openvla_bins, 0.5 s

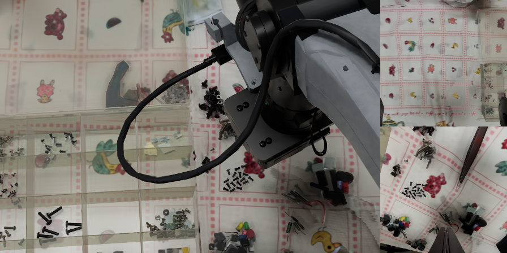R 88 12 783, 0 35 94, 87 -46 17, 2. L -338 -49 585, -3 -11 99, 100 -3 3, 98. Camera 825, 0 -35 -94

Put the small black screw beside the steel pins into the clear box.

88 123 126 127 112 83 3 128 128 128 128 128 128 255
